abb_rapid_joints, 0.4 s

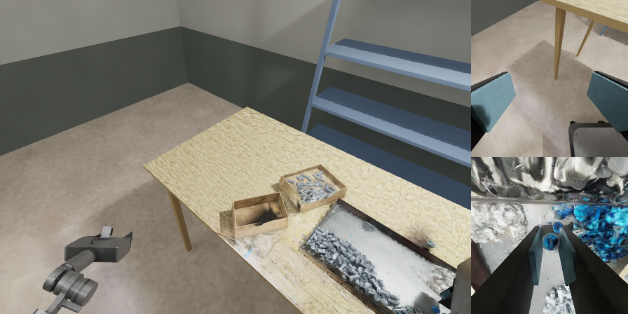R joints 109 -73 101 84 12 -105 -61, 264 -618 60, 0 -1 -100, -74 67 0, 17. L joints -78 -89 106 -98 22 43 -24, 472 409 51, 73 3 -68, -1 -100 -5, 82. Torso joints 276. Base. Camera 72 -4 795, 74 -1 -67, -1 -100 0
T_ROB_R: MoveAbsJ [108.8,-72.8,101.0,83.5,12.4,-105.4,-60.6], vmax, fine, tool0;
T_ROB_R: g_MoveTo 17.2;
T_ROB_L: MoveAbsJ [-78.2,-89.5,106.4,-98.2,22.4,43.1,-23.5], vmax, fine, tool0;
T_ROB_L: g_MoveTo 82.0;
Set_torso [275.7];
Set_base [0.0,0.0,0.0];

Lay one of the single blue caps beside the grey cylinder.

T_ROB_R: MoveAbsJ [104.6,-83.3,94.1,98.5,5.2,-113.4,-51.2], vmax, fine, tool0;
T_ROB_R: g_MoveTo 0.0;
